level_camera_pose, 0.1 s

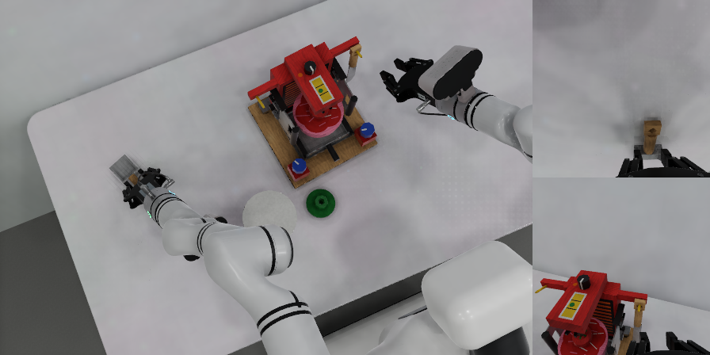R 227 1198 478, -49 65 58, 75 -1 66, 27. L -252 1387 325, -44 77 46, -72 0 -69, 29. Camera 1420, 0 97 23, 100 0 0
R557799370451565558575499566027 L437847331456577546428500431029

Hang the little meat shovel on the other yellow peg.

R557799370451565558575499566028 L437848331456577546428500431030
